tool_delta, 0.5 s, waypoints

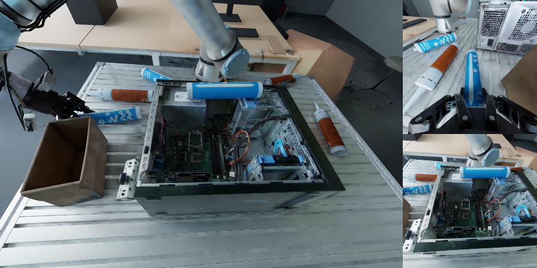R -347 463 387, 62 76 19, 29 0 -96, 49. Camera 486, 8 80 60, 100 -10 0

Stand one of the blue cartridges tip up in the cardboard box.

R514500483500500500487
